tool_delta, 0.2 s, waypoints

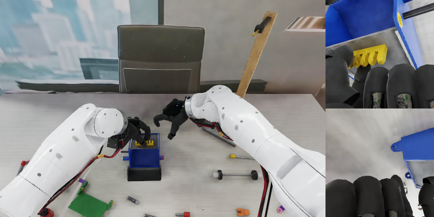R 21 605 466, -24 91 -35, 57 -16 -81, 62, tips -39 -108 199, -27 -188 202, -19 -117 104, -8 -115 99, 5 -116 88. L -60 619 414, 61 71 -35, -9 50 86, 15, tips -13 144 196, -10 161 189, -13 122 113, 1 121 103, 13 122 90. Camera 695, 0 73 69, 100 0 0

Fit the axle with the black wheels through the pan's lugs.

R500500500500500500502t500500500i500501500r500500500 L492494486500500500502t500500500i500500500
